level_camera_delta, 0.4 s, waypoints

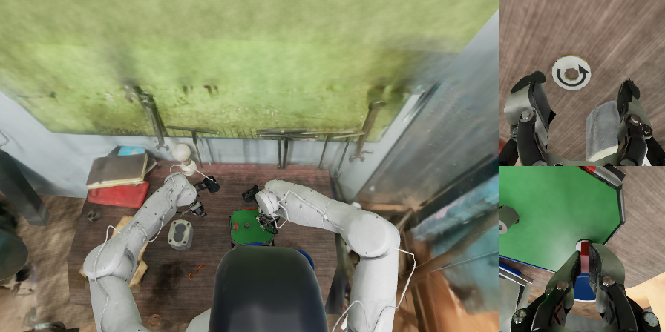R 101 1090 357, -1 100 0, 83 1 56, 8. L -185 1156 442, 14 98 11, 57 1 -82, 73. Camera 1211, 2 87 49, 100 -2 0

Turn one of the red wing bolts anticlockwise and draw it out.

R500500500500436499492 L519476490499528508457
